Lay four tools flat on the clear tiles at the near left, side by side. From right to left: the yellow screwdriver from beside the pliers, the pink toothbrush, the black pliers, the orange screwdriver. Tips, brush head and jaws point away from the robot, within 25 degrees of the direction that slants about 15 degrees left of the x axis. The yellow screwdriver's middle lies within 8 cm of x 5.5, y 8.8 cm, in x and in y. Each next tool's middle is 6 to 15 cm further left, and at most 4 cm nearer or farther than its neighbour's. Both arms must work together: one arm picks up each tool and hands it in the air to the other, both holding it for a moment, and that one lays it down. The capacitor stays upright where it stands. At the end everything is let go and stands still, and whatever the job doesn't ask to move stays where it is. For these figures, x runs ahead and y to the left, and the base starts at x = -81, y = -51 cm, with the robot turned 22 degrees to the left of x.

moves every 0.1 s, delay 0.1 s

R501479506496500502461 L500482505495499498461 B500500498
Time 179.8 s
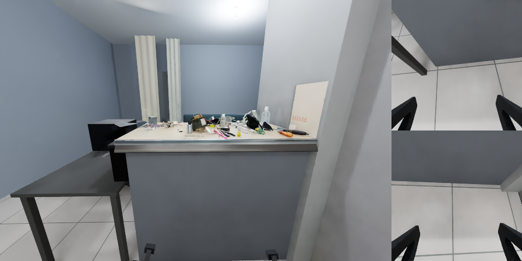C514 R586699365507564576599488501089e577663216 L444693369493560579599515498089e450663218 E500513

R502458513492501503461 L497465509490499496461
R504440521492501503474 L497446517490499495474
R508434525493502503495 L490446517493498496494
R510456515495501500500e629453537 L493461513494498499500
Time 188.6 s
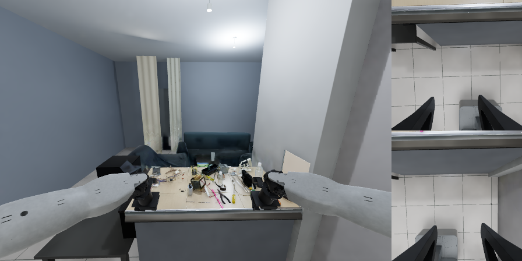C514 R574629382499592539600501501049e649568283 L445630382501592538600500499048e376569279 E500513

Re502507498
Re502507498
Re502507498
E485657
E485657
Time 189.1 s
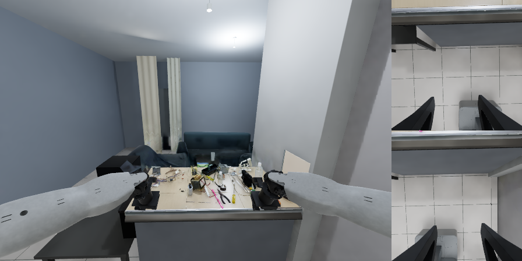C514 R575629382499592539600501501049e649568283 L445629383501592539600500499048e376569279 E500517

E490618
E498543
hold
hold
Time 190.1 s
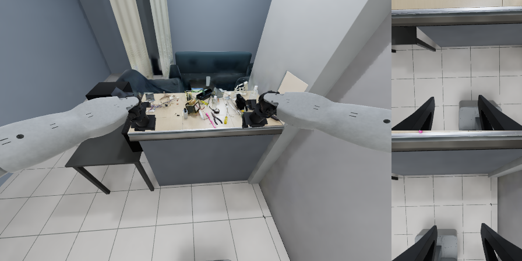C545 R570623381497592538600501506049e649562286 L441623375498592539600500504048e377562268 E497545

B520506500
B520506500
B520506500
B520505500
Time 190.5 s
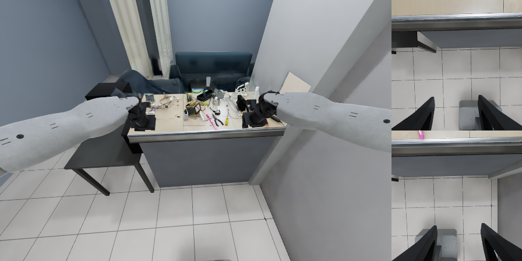C545 R565621376497592538600501506049e645560281 L436621370498592539600500504048e373560263 E497545

B520505500
B520505500
B519506500
B519506500
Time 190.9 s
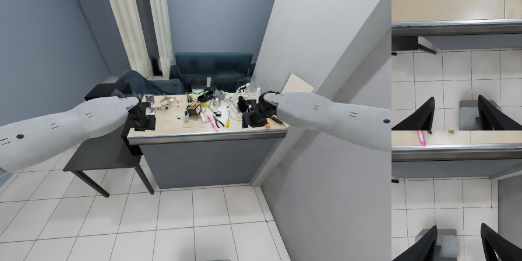C544 R569621380497592538600501506049e649560285 L440621374499592539600500504048e376561267 E497545

B519506500
B520505500
B520505500
B520505500
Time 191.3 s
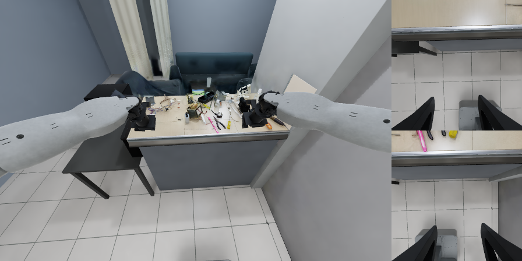C544 R566621380498592538600501504049e644560283 L437621375499592539600500503048e372561269 E497545

B520506500
B520506500
B520506500
B520505500
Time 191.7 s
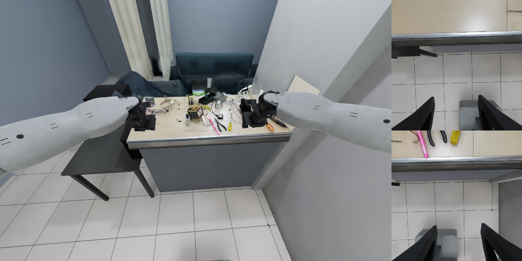C544 R570620378498592538600501505049e648560282 L441621374499592539600500503048e376560267 E497545

B520505500
B519505500
B519506500
B519506500
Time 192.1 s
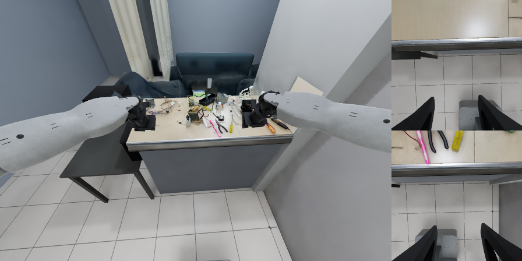C544 R566621382497592538600501505049e645560286 L437621377499592539600500504048e373560270 E497545

B520506500
B520505500
B520505500
B520505500
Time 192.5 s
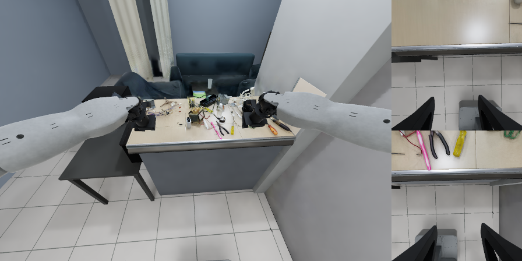C544 R566624378497592538600501505049e645563283 L437624373499592539600500504048e373563266 E497545

B520506500
B520506500
B520506500
B520505500
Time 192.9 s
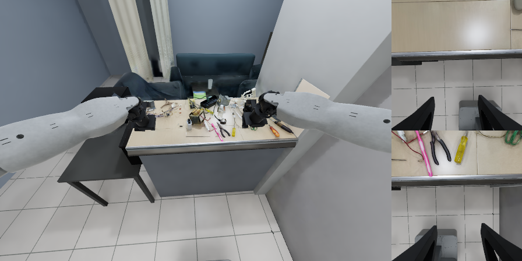C544 R570617382497592538600501506049e649557287 L441618376499592539600500504048e377557269 E497545

B519505500
B519505500
B519506500
B520506500
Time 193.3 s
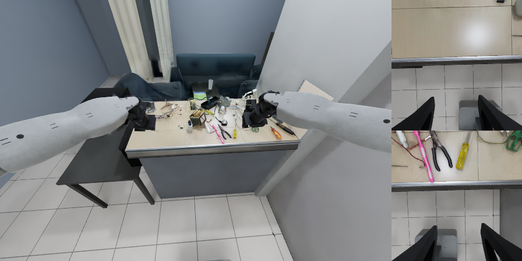C544 R570620380498592538600501504049e648560283 L441621376499592539600500503048e376560269 E497545

B520506500
B520505500
B520505500
B520505500
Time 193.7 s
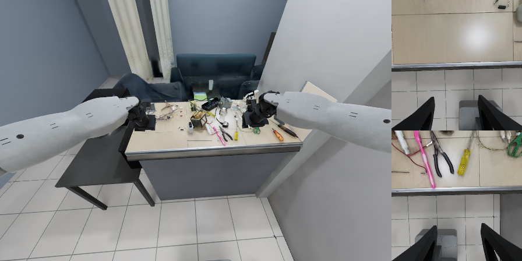C544 R569619380497592538600501505049e648558284 L440619374499592539600500504048e376558267 E497545

B520506500
B520506500
B520506500
B519505500
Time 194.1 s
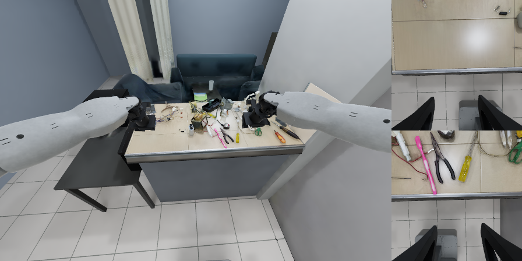C545 R565625379497592538600501506049e644564283 L436626373499592539600500504048e372565266 E497545

B519505500
B519505500
B520506500
B520506500
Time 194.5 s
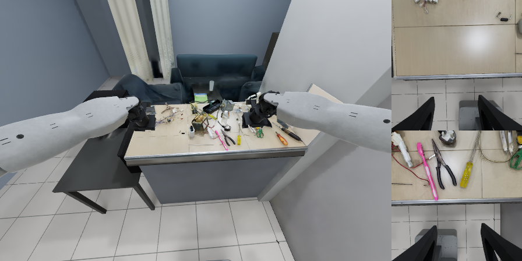C544 R568622384497592538600501505049e647561288 L439622378499592539600500504048e375561272 E497545

B520506500
B520506500
B520505500
B520505500
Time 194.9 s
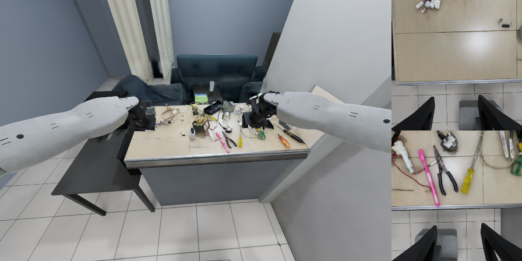C544 R566620381498592538600501504049e644559284 L437620376499592539600500503048e372559270 E497545

B520505500
B520505500
B515505500
B510504500
